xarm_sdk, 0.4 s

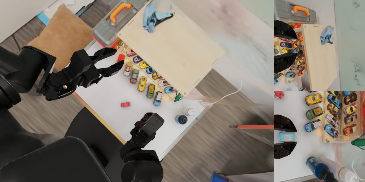R 241 -33 40, 54 6 -84, 11 -99 0, 26. L 278 219 268, 83 -11 -55, -12 -99 2, 36. Camera 208 26 1097, 6 7 -100, 74 -67 -1
right.set_servo_cartesian([240.6, -32.9, 39.9, 179.9, -32.8, 6.3])
right.set_gripper_position(209)
left.set_servo_cartesian([278.3, 218.8, 268.1, 177.7, -56.5, -5.1])
left.set_gripper_position(294)

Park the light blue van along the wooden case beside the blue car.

right.set_servo_cartesian([296.0, -32.9, 43.1, 179.8, -33.1, 7.3])
right.set_gripper_position(119)
left.set_servo_cartesian([278.2, 219.0, 268.0, 177.8, -56.5, -5.2])
left.set_gripper_position(299)
